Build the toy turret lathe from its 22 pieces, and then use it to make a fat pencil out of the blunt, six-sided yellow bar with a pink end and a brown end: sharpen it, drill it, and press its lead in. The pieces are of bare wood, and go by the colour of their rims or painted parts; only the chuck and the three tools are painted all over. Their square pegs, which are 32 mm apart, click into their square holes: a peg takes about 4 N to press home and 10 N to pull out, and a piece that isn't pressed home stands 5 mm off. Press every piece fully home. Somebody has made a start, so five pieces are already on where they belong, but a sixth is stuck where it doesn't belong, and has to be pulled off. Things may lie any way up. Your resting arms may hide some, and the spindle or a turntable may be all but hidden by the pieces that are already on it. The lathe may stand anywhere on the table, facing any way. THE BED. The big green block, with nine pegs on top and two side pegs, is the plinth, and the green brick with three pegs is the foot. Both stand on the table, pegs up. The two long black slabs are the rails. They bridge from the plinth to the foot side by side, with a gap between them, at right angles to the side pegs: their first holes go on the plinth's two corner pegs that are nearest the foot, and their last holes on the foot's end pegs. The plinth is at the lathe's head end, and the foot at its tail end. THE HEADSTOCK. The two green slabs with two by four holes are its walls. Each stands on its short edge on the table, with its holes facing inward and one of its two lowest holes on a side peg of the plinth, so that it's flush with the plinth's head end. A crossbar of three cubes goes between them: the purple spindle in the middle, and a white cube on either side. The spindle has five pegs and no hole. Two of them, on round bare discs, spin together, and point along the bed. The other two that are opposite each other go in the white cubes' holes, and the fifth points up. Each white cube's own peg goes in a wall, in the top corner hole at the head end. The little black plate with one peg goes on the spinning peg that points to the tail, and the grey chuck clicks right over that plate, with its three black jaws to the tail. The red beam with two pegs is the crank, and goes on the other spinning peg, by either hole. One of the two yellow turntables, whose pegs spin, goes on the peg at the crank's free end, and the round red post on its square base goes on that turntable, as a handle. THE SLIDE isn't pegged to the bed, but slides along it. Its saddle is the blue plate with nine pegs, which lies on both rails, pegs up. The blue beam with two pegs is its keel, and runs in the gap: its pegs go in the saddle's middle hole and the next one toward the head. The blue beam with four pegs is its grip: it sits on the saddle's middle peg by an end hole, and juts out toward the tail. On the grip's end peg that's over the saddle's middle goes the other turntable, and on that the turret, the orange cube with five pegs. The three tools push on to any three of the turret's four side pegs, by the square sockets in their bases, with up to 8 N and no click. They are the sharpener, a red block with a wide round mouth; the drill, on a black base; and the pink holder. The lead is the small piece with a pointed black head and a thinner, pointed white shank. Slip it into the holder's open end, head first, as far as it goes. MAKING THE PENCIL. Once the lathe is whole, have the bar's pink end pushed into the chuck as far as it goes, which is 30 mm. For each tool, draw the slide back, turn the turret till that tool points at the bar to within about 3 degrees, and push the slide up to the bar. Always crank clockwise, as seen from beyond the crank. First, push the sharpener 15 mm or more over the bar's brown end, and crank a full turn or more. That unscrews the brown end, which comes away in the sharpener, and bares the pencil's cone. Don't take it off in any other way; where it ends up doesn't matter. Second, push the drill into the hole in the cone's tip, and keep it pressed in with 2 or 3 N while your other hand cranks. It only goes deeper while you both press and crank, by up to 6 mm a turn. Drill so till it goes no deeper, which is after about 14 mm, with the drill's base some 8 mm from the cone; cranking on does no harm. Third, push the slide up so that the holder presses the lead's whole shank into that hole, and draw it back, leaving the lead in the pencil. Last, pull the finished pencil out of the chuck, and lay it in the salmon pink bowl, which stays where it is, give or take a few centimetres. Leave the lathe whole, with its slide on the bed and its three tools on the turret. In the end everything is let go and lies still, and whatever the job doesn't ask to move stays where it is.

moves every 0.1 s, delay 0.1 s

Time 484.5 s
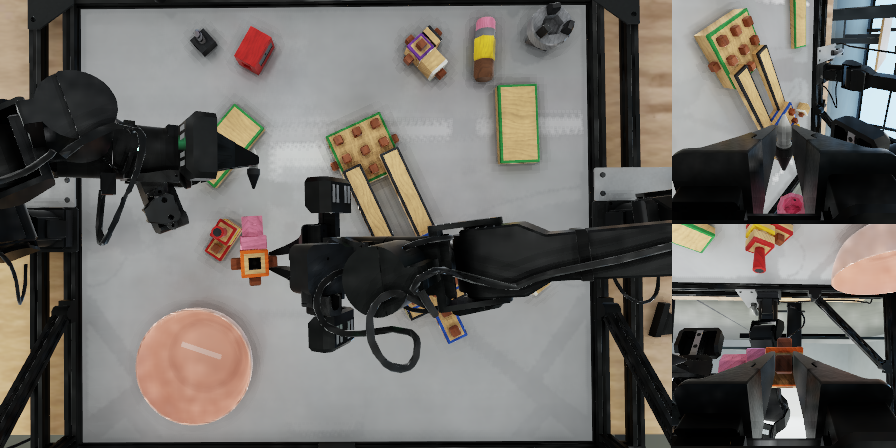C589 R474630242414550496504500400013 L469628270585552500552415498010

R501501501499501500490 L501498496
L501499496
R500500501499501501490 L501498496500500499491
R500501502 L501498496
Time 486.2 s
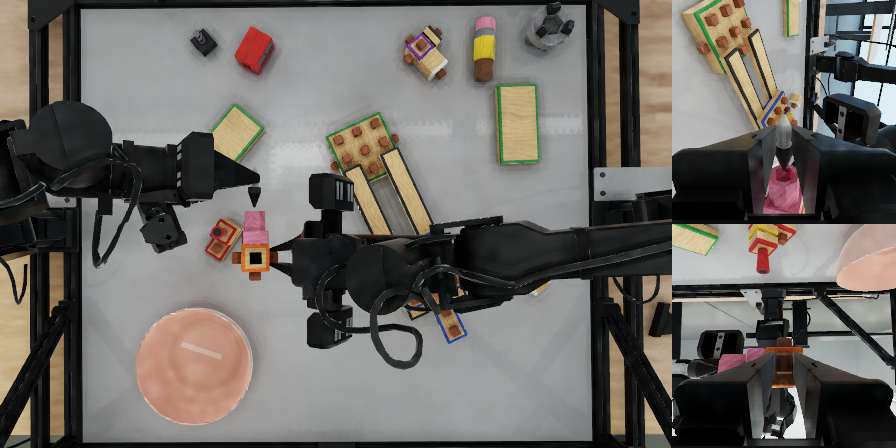C589 R474630243413549498501498400013 L470628264587549499549413500010

L500500495
L500500497
L500500497
L500500495
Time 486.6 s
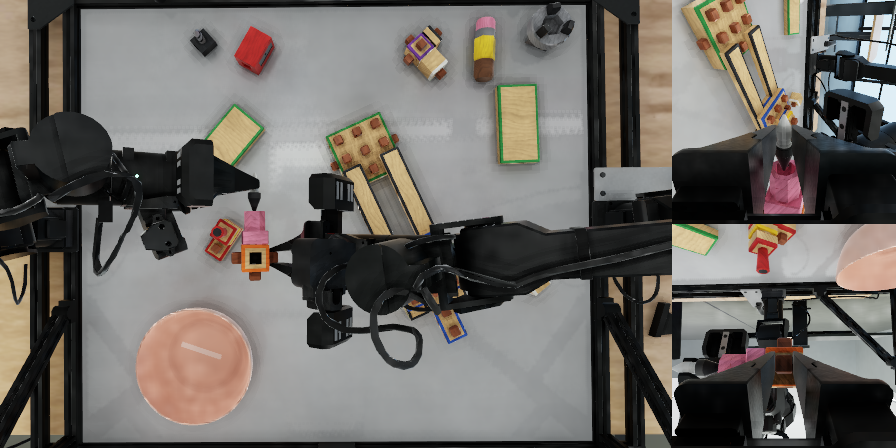C589 R474630243413549498501498400013 L470628263587549499549413500010

L500500496
L500500497
L500500496
L500501495
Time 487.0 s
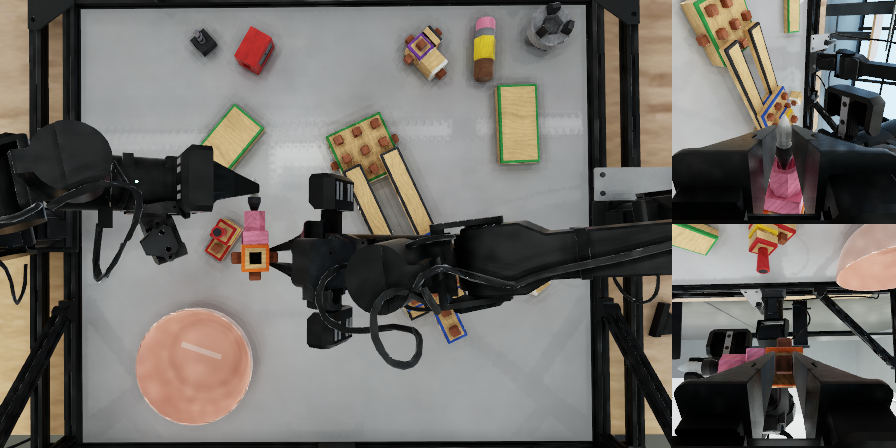C589 R474630243413549498501498400013 L470628261587549499549413500010

L500500496
L500500496
L500500496
L500500497
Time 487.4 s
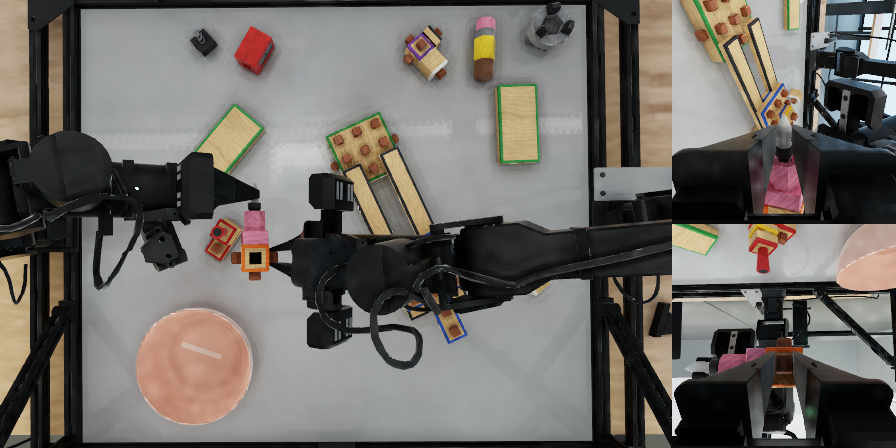C589 R474630243413549498501498400013 L470628260587549499549413500010

L499501498
L500500497499499500491
L500500496
L500500497
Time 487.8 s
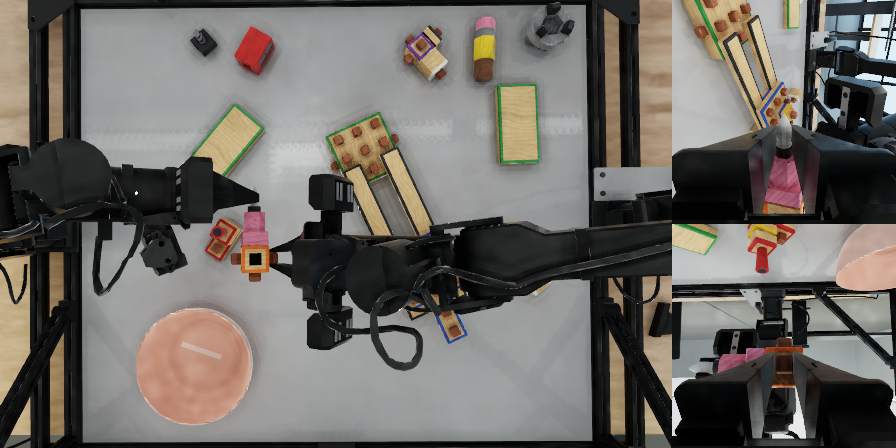C589 R474630243413549498501498400013 L470628259587549500549413501010

hold
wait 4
L500501499
hold
L500500499
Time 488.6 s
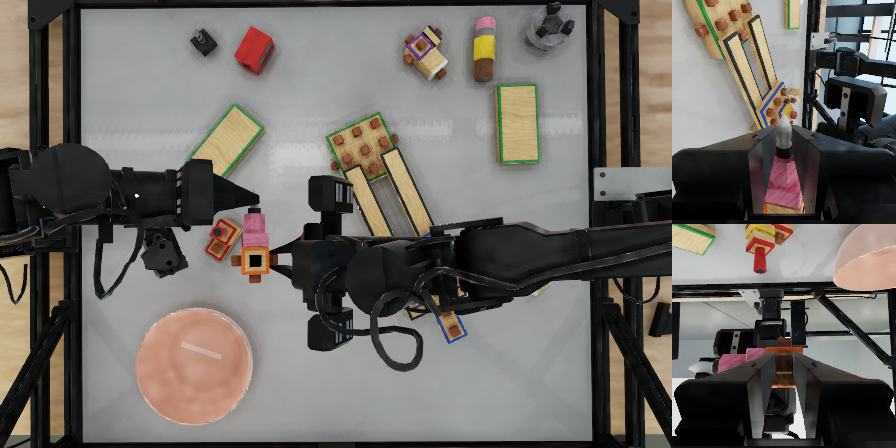C589 R474630242413549497502497400013 L470628258587549500549413501010

L499499500
L499499499500501499491
L499500500500501497491
L499502500500500499491
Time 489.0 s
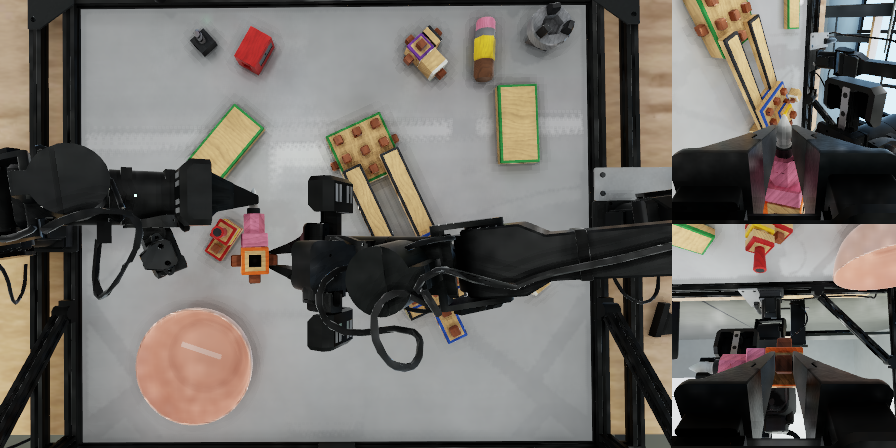C589 R474630242413549497502497400013 L470628258588547500547412501010

L499502500500500502491
L500501499500500504491
L501501499500500505491
L502500499500500501491
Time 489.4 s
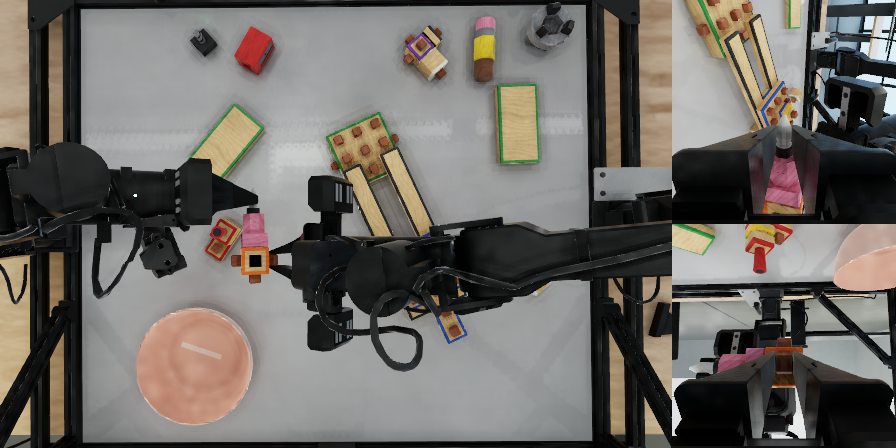C589 R474630242413549497502497400013 L470628258586551500551414502010

L502500500500500497491
L501500500500500496491
L500499501500500496491
L499498501501500499491
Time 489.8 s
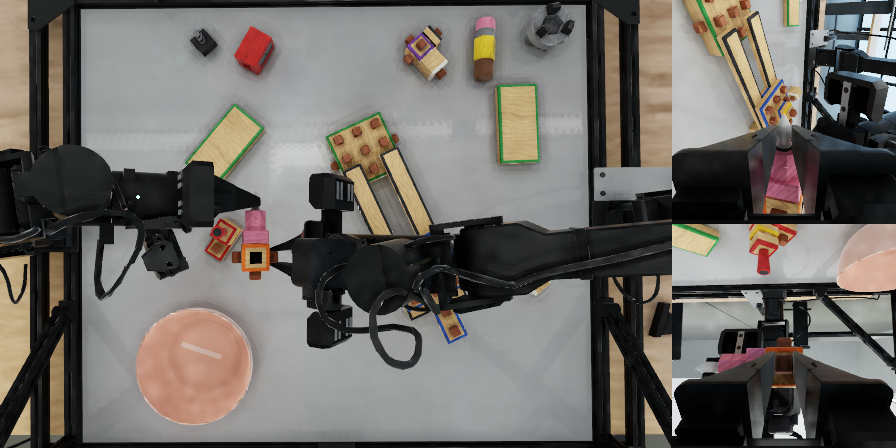C589 R474630243413549498501498400013 L470628258588547499547412501010

L499498501501500502491
L499499501
L499501501
L500502501
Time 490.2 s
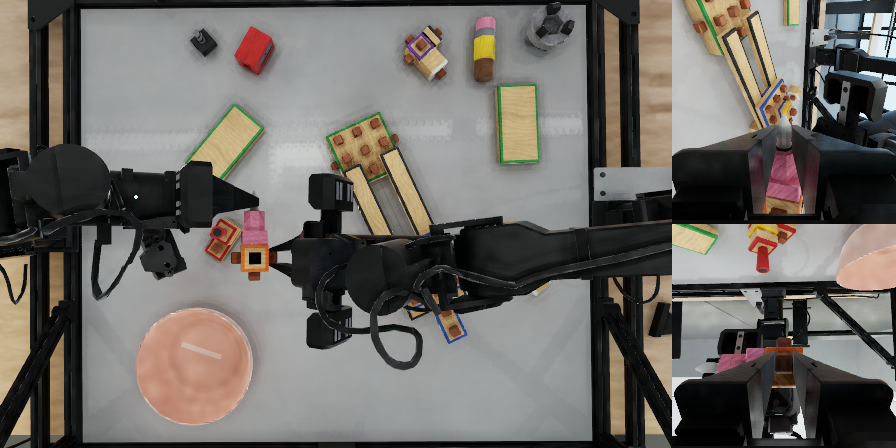C589 R474630243413549498501498400013 L470627258587549499549413501010

hold
hold
hold
L500501499
L500501498
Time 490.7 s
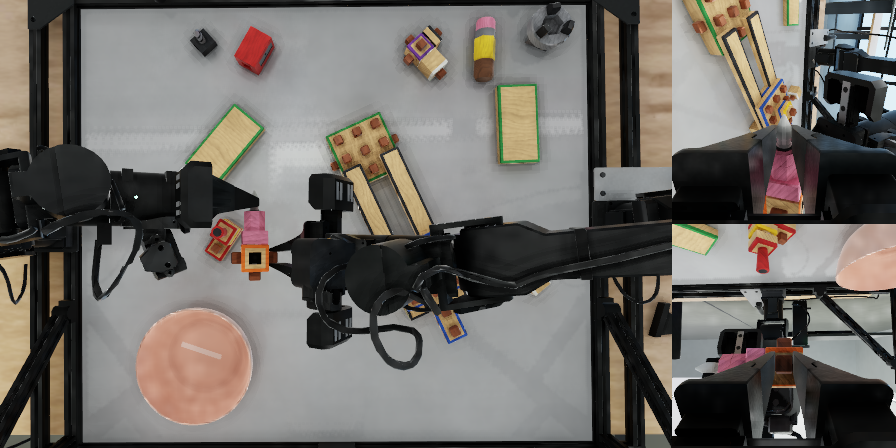C589 R474630243413549498501498400013 L470628258587549499549413501010

L500500497
L499500496
L499500496499500501491
L500500496
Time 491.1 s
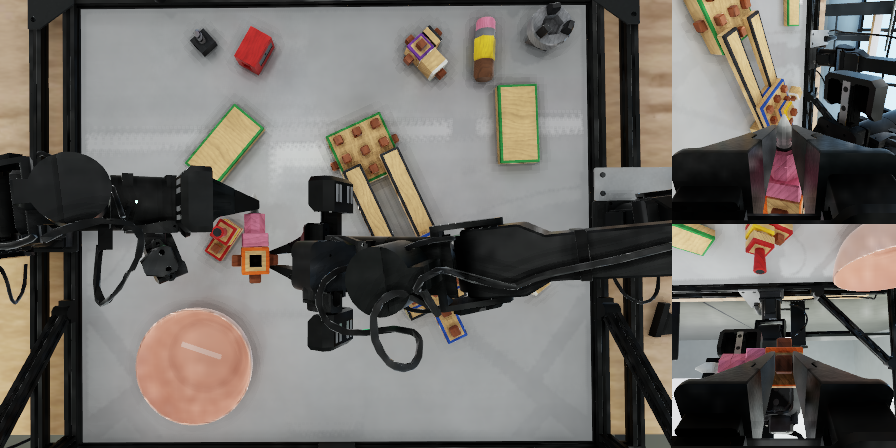C589 R474630242413549497502497400013 L470628257587549500549413501010

R500501502 L500500495
R500501502 L500500495
R501500502 L500500497
R501500502 L499501498
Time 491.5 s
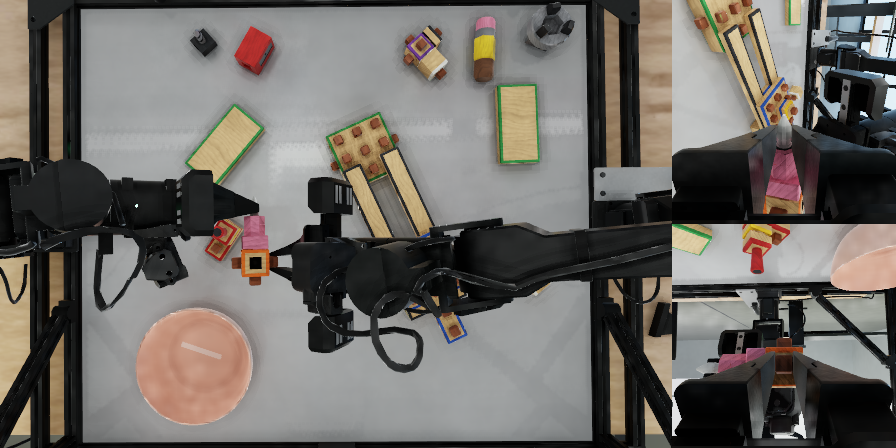C589 R474630242413549496503497400013 L470628256587549500549413501010

R500500502
R500500502
R500501502
R500501502
R501500502
R501500502
R500501502
R500500502
R500499502 L500500498498500500491
R500499502 L501500497497500500491
R500499502 L501500497498502500491
R501500502 L501499496501504499491
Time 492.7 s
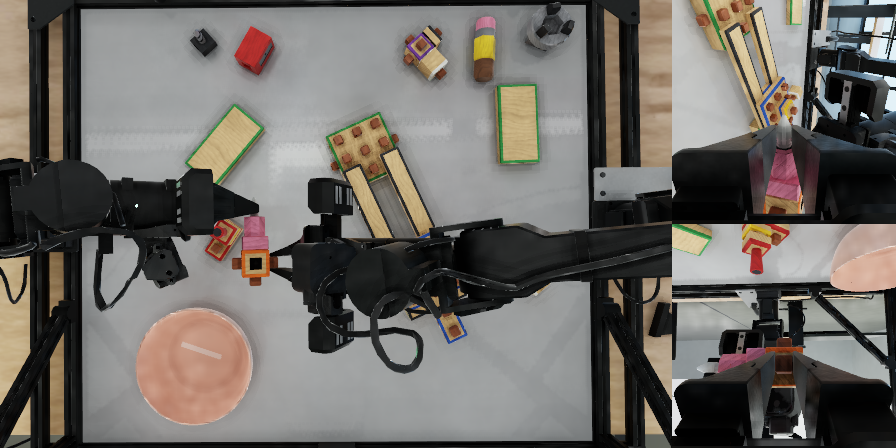C589 R474630242413549496503497400013 L470628256587549499549413504010

R500500502 L501498496503503499491
R500500502 L500499496504500500491
R500500503 L500499496501499500491
R500500503 L500499496498499500491
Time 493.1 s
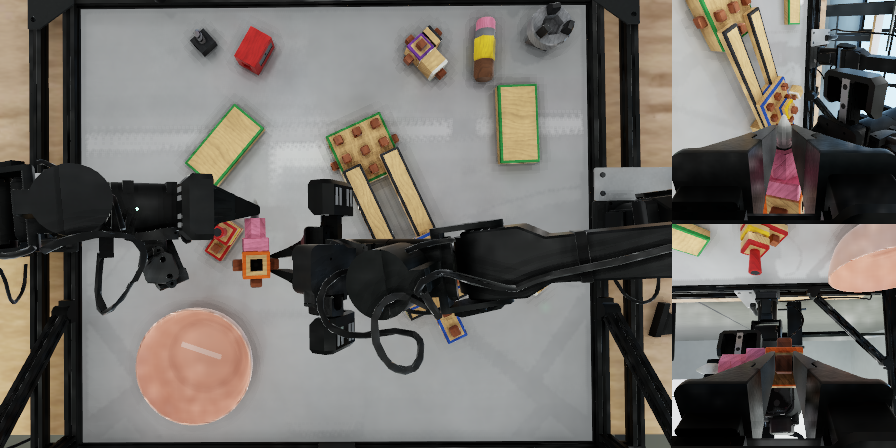C589 R474631241413549496503497400013 L470628255587549501549413500010

R500500503 L500500497
R500499503 L500499497
R500499503 L500499497
R500499503 L500499497
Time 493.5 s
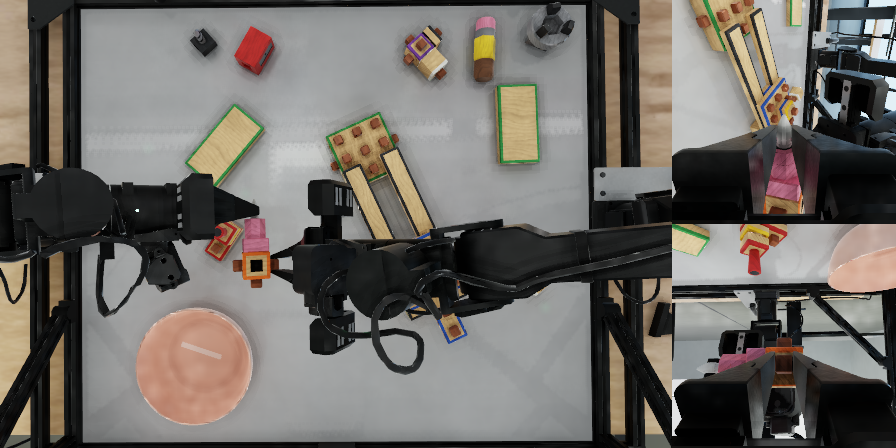C589 R474631241413549496503497400013 L470628255587549502549413502010

R500499503 L500499497
R500500503 L500500498
R500500503 L500500498
R500500503 L500500497
R500500503 L500499497
R500500503 L500499497
R500500499499500500490 L500499500500500499515
R500501495499498500490 L500499504501498499515
R500501496 L500499503501499500512
R500500497 L497496501500499500524
R500500498 L494495500500500499522
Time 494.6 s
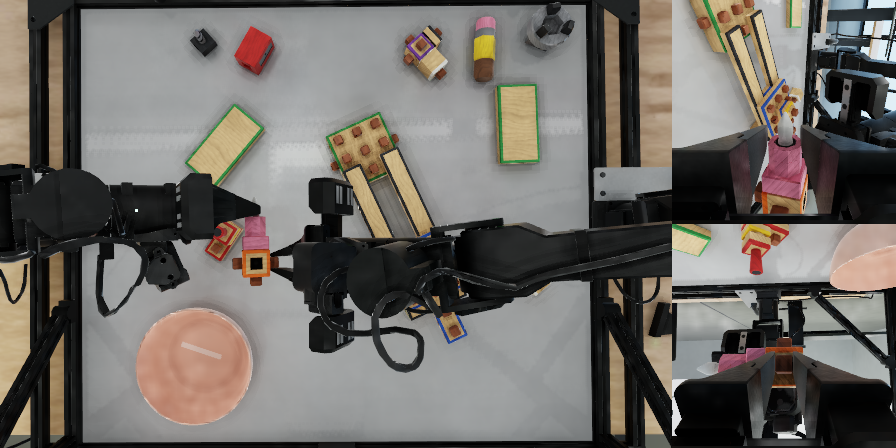C589 R474630242413549496503496400013 L469628255587549502549413502032

R500500498 L494496501500500500513
R500500498 L494496500
L495495500
L495496500
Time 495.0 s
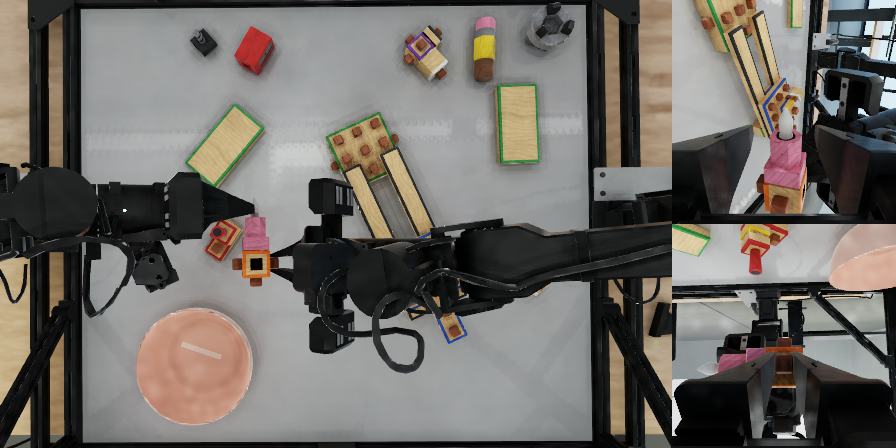C589 R474630241413549496503496400013 L466626255587550502550413503045

L496496501
L496496501
L496497500
L496496500
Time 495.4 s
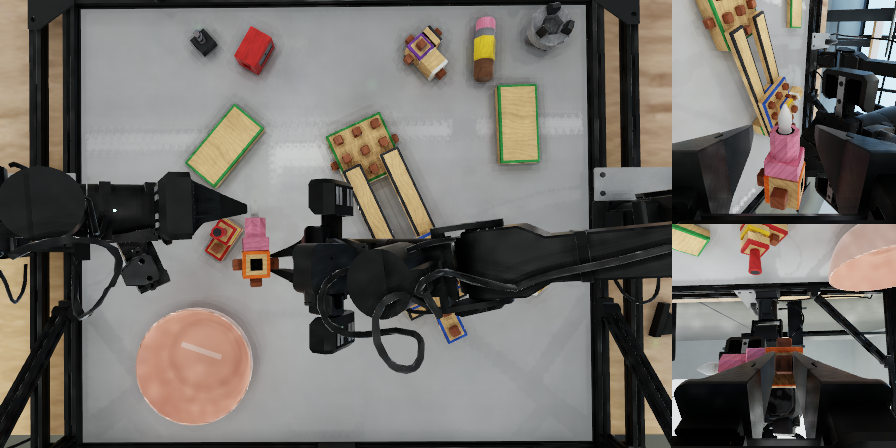C589 R474630241413549496503496400013 L465625255587550502550413503045

L496496500
L496497501
L496497500
L496497500
